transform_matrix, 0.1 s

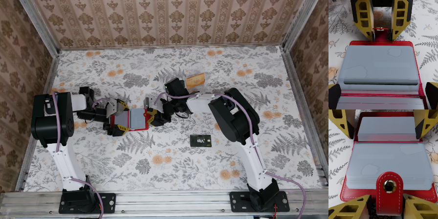R 343 89 14, -8 82 -56, 100 8 -2, 31. L 333 190 22, 7 -87 -49, -100 -9 2, 93. Camera -162 -1 947, 50 3 -86, 0 -100 -3
right matrix: -0.031 0.996 -0.082 0.343 0.561 0.085 0.824 0.089 0.827 -0.021 -0.561 0.014; gripper: 0.031
left matrix: 0.059 -0.996 0.069 0.333 -0.485 -0.088 -0.870 0.190 0.872 0.018 -0.488 0.022; gripper: 0.093

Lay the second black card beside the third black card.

right matrix: -0.038 0.997 -0.067 0.344 0.559 0.077 0.825 0.090 0.828 -0.007 -0.560 0.020; gripper: 0.012
left matrix: 0.046 -0.996 0.075 0.334 -0.472 -0.088 -0.877 0.191 0.880 0.005 -0.474 0.025; gripper: 0.094
